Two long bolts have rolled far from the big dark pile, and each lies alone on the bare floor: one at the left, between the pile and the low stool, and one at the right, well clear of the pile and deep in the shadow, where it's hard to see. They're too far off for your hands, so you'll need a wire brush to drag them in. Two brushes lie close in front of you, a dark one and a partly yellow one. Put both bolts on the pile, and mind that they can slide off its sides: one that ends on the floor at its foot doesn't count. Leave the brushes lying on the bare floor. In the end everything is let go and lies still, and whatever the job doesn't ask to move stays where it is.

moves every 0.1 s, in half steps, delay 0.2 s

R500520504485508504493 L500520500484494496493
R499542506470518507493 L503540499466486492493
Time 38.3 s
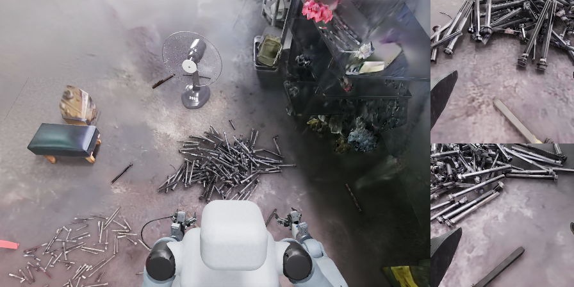C559 R596848345481560578597501522101e620756211 L458850345514561578599497485101e432773204

R493540514468518506489 L504536509464484491489
R492538516467518508493 L504532513466484492492e502560557
R494536517467520508490 L500534513465484494489e409544591
R495534520470520507493 L504534511465486494493
R493536519469520509490e511550566 L502540505462488494490
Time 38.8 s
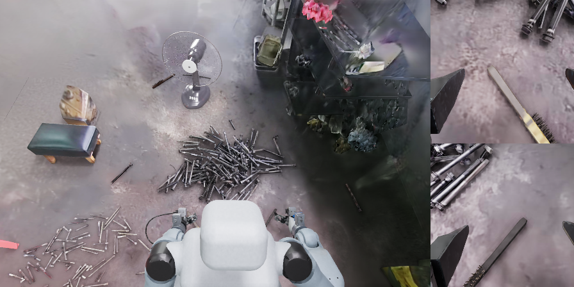C559 R597859346489580559599511504088e621763219 L459860344510581558599487502088e430781216

R495540518467520508493e561510600 L504542504461488494493e394514644
R501540516466516505491 L500542509462488496490e428516634
R501542512464516504494 L496540512464488495493
R502544510464518504490e550492619 L500540509463486493490
R504542513467516503493e535496616 L496542507462484494493e491516603
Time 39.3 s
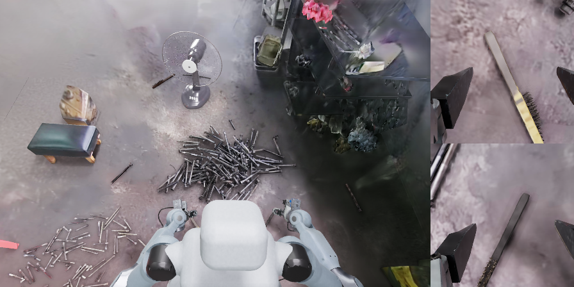C559 R594871348490595529596517478073e629770243 L460872343512597523596483523073e407787248

R507544513467518503490 L495542511462486494490e496512601
R506544514464520504493 L491544509462486494493
R504544515465520507490e505500615 L494544508462484494490
R507544517466518505493e501492617 L497546505461484494493e513504594
R518546513463518502490 L495546506460484495489e510498599
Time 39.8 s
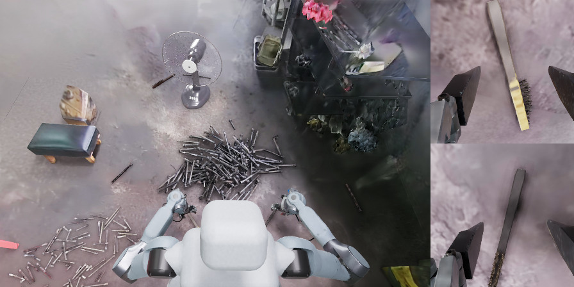C559 R593880350485599502590514458061e633771268 L461881343517598493591487539062e408791269

R513546513465520503493 L488548505459484497492
R511542514470518503492 L493544505466484496491
R515538510473514500495e481460622 L491540504470486496494e501474590
R518528509480508499495 L491530500479492498494e493468577
R521520506487504495500 L481522502485496504500
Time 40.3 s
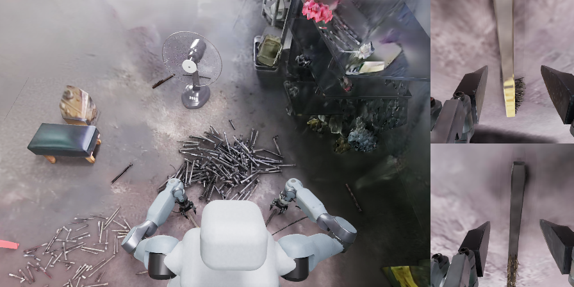C559 R592891351477594476581505441048e631768295 L464891343528589464584495554048e412791290

R521510502494502495500e488480541 L491512500492498503500
R509504500 L495506502e495492513
R505502498 Le495494506
L496500500
hold
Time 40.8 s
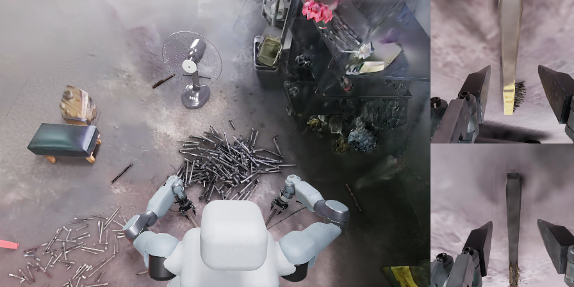C559 R594893352478593471579500439046e628762308 L462894343528587459583500556045e411787300

hold
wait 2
R500506500500500500494 L499506502500498500494
R500512500500500500494 L500512500500498500494
R498516499500500500495 L500516500
R497512496e493496514 L503510499e490482520
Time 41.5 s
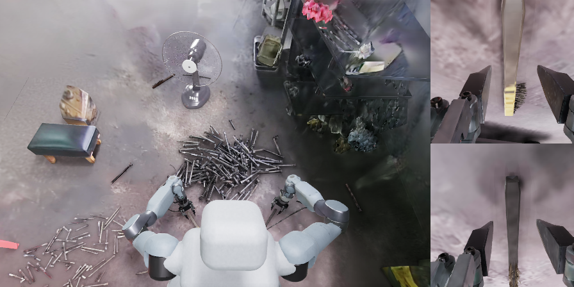C559 R595894353478593472579500439041e628762309 L461895343528587459582500557041e411786301

R500512496498498499493e493492519 L500510500500500500493e489480521
R503512499498498499494 L491514500499500502494
R500514500 L495516497
R504510497 L501510498
R504510497500498500495 L502510501501500498494
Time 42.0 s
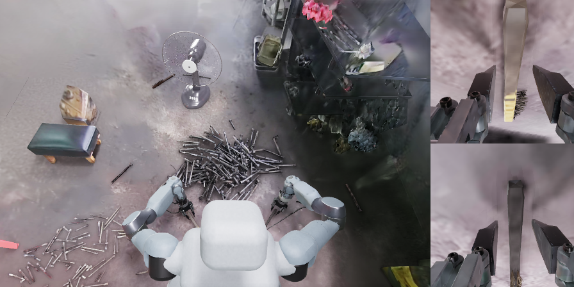C559 R595898352478593471579500439034e626761313 L461898343528587459582500557035e410784304

R500512500500500500495 L502512501501500498494e499494511
R503512499e493506505 L494512499
R500510500 L496510500
R499510497 L497508501
R499508497 L498508499e505506498
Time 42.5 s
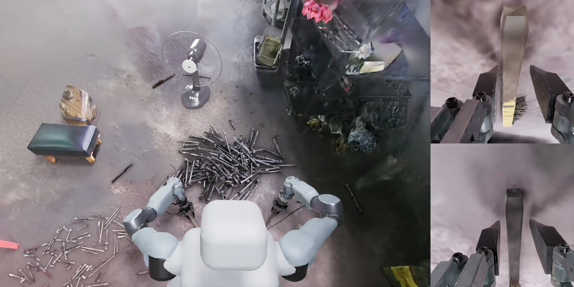C559 R595900352478593471579500439030e624760315 L461900343529587459582499557030e411783306

R500506500 L500508500e505506498
R498508499 L500508500e507504499
R498508499 L500508500e507506499
R498508499 L500508500e508506497
R500500500 L500500500
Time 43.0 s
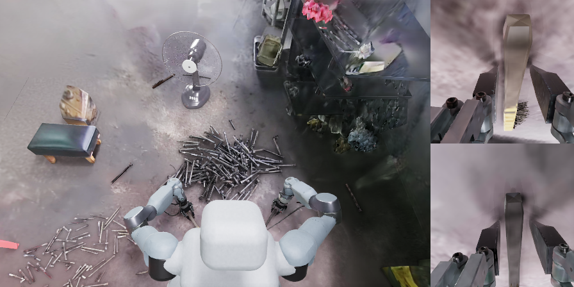C559 R595902352478593471579500439030e623760317 L461902343529587459582499557030e411781308

hold
L501498498
hold
R501500498500500500492 L501500498500502500492
R501500498500500500492 L501500498498502499492
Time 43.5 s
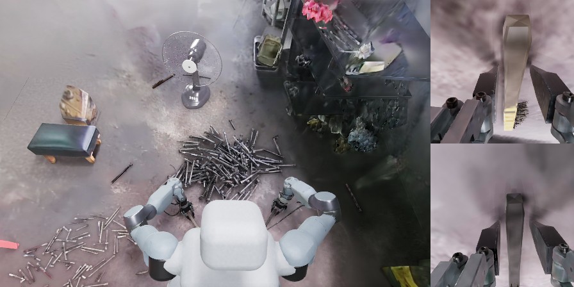C559 R595902352478593471579500439029e622760318 L461901343529587459582499557029e410780309

R499500497500500500473 L501500498498500499472
R498498499500500500476 L499500502500500500476e503506495
R500498500500500500486 L502500501500500500482e503508490
R500500500499500502485 L503500499500500500482
R503500499500500500485 L505500498501500498482
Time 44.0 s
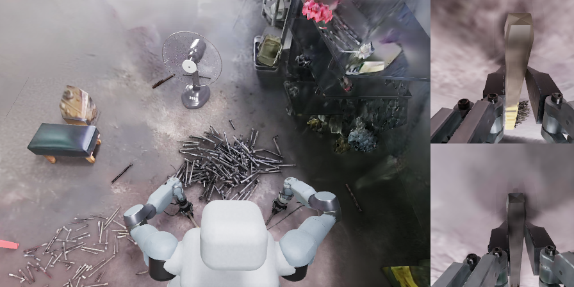C559 R595902352477593471579500439015e622760318 L460901343529586459582500557018e410780309

Re503508490 L504500497
Re503512486
R496500498
hold
hold
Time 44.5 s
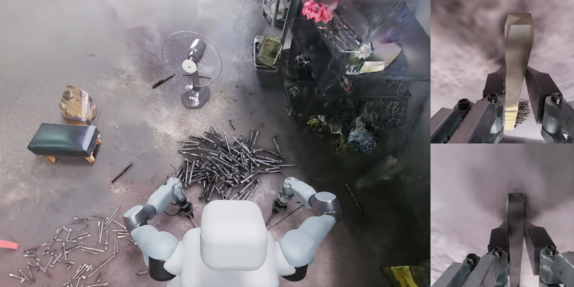C559 R595902352478593471579500439015e623759317 L461901343529586459582499557018e409780309

hold
R504468500 L495466506503500504490
R511436501504502497490 L489434512505500507490
R539414515515504488490 L462416535520500514490
R555408519522504478490e575438428 L443412552530498520490
R568408516524504474490e569444416 L427412555533498523490e432448457
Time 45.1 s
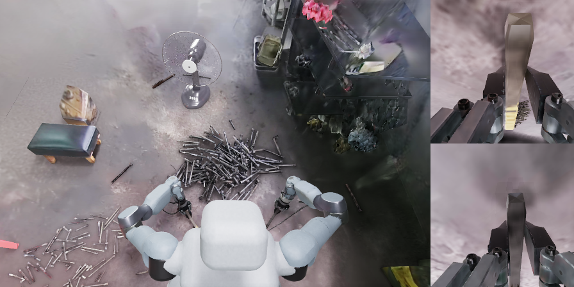C559 R601892353483595475578498437015e630752312 L456892346523591465581502558018e402775305

R563412518526506475490 L429414556533500523490e444454460
R571416515527506473490 L428418553531500522490
R576416518528506471490 L421422554530498524490
R581418516528506471490 L417424557532498525490
R582422519528504471490e524468431 L417426559532498525490
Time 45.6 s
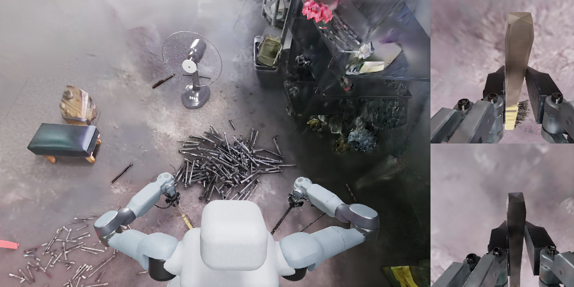C559 R624870357510599499572492431015e644738294 L433871360501600493579504561018e387762296

R588426517528506471490e518474437 L414430560532498525490
R588432516528508471490 L413434561532498525490
R596438515526508471490 L409442561532498525490
R599442516526506471490 L408446563532498525490
R607450514525506468490 L402454560530496524490
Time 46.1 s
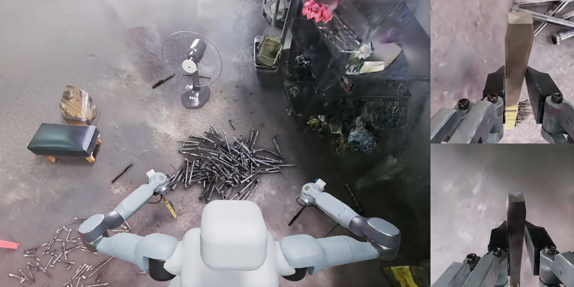C559 R652849364541588525565491424015e649729279 L406853379474593526577504564018e379751290

R609458510525508468490 L400462560529496523490
R611468511524508470490 L393470560528496525490e497502483
R620472511524508470490 L389474560528496525490e500510487
R624478511524508470490 L389484560527494522490
R624484511523508471490 L386488561525494522490
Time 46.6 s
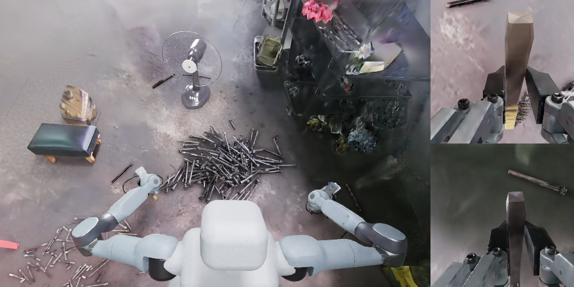C559 R681838369565564541557494418015e650729276 L379842396454574549575502567018e378749287

R622494515521508472490e493540514 L384494560523496521490
R627498515521508472490e491552518 L382500561523496521490
R628504513519508476490 L382504561521494520490
R631504512516506477490 L380506560520494519490e532552525
R632502513515506479490 L377504561517494515490e537554532
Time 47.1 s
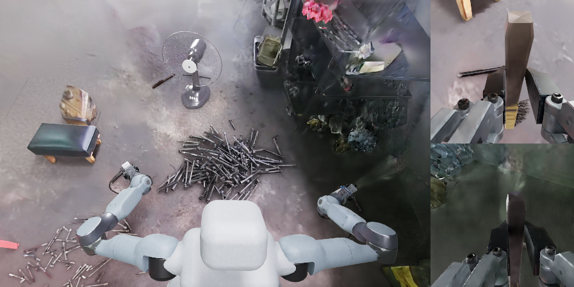C559 R708836373578541547552497415015e648737280 L355841412443555561573501568018e381754290

R633504511514506480490 L375508558514492512490
R612506509510506485490e466582523 L391510548511494510490
R592508504505506489490e463578520 L409510539507494508490
R561516495504506496490 L438516520503494504490
R539514493 L463516511
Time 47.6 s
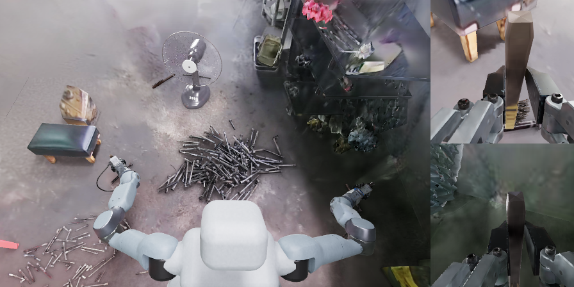C559 R736839378584525548550500413015e641754288 L329844428437541566572499569018e390765300

R517508497 L483510503
R508502497 L493502501
hold
hold
hold
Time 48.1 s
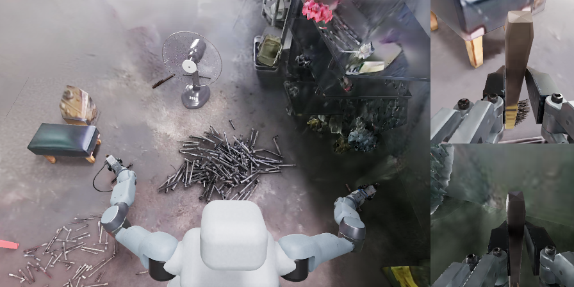C559 R740840377585523547548500413015e637760291 L326845429436541565571499570018e394767305

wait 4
R500506500 L500506500
R500512500 L500512500
R498512499 L498514499
R501512498 L496512498
R503512499 L496512498
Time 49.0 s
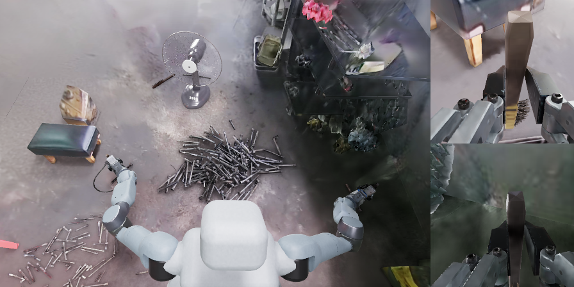C559 R740843378585524547549500413015e636762292 L326848429436541565571500570018e396768306

R502512496 L498512499
R502512496 L498512499
R504512497 L496512498
R501508498 L496506498
R502506496 L498506499
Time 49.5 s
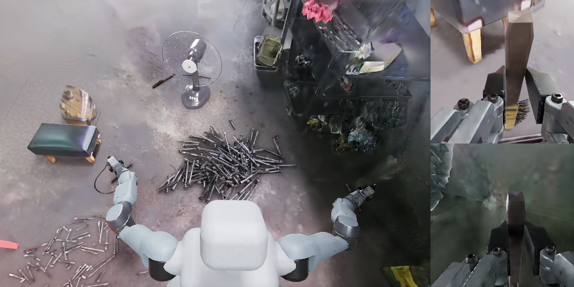C559 R740846378585524547549500413015e633765293 L326851429436541565571500570018e398770308

R503506499 L497506501
R501510498 L498510499
R501510498 L498508499
R500500500 L500500500
R500500500 L500500500
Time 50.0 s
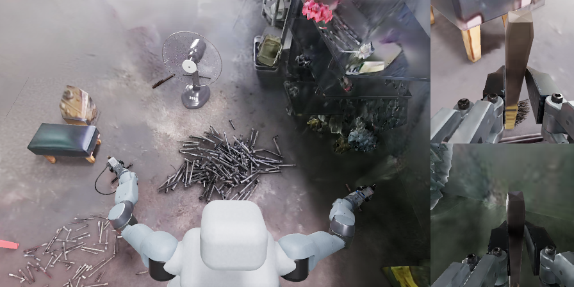C559 R740847378585523548549501413016e632767295 L326852429436541565571499570019e400770309

hold
hold
hold
L500504500
L500508500
L500500500
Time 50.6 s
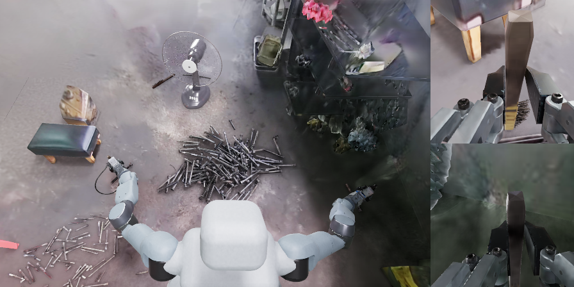C559 R740847378585523547548501412015e631767295 L326852429436541565571499570019e400771310

L500500500
hold
hold
hold
hold
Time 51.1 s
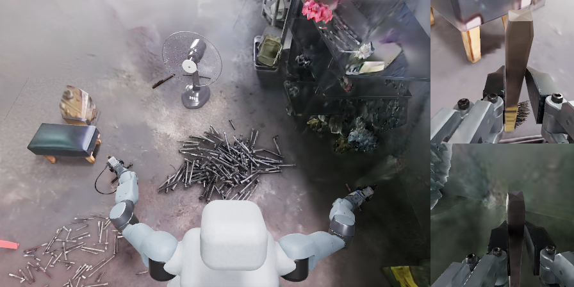C559 R740847378585523547548500412015e632766295 L326852430436541565571500570019e400770310

R496498503499502502490 L500498496
R494496504498504504490 L502494492496496498490
R490496506496510507490 L506496488496494496490
R489496508495514511490 L512496490495494493490
R486498511495518515490 L519498489492492489490
R482498509495520518490 L523496489492492489490
R461498503498524513490 L540496482495490493490
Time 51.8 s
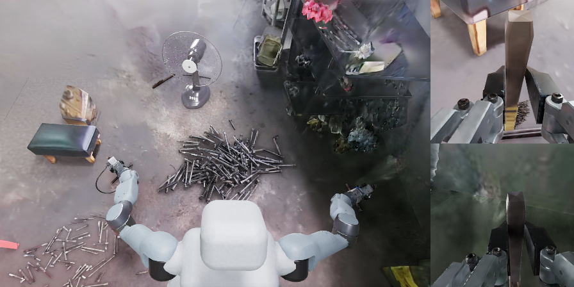C559 R739847377588532536538499408016e634762295 L327852426434547558566500575019e397769307

R439498496501528507490 L553500471498488495490
R422500499502516505490 L567502464498494495490
R417500501503504504490 L571502462
R420500493e517494466 L569500461
R421504487e514500464 L572504460
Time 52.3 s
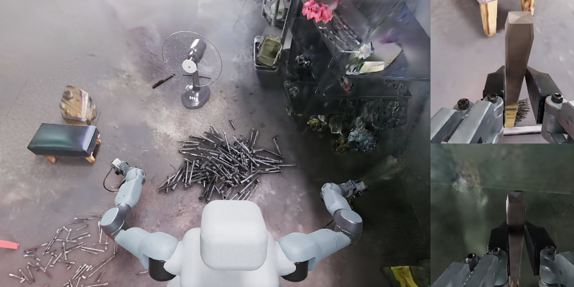C559 R725846375590539519521500402016e636758296 L338851418431552551560500580019e392768301

R420506486 L573502458
R420502489 L571502457e489506459
R420500489 L569502456e492508462
R421502487 L570502455
R421502487e500512478 L569500456
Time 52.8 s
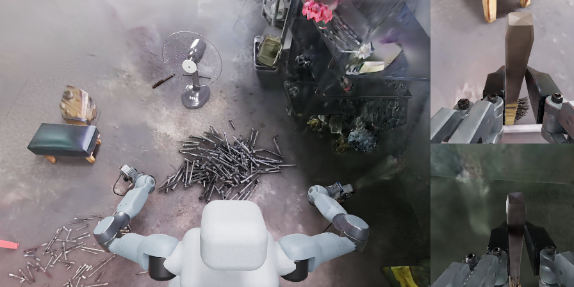C559 R706846371590539519521500402016e639757290 L354851406432552551560500580019e388767291

R421502487e497518474 L568500458
R420504484 L567502456
R419504488 L568504454
R428504493 L561504459
R437504493e490526484 L554504464
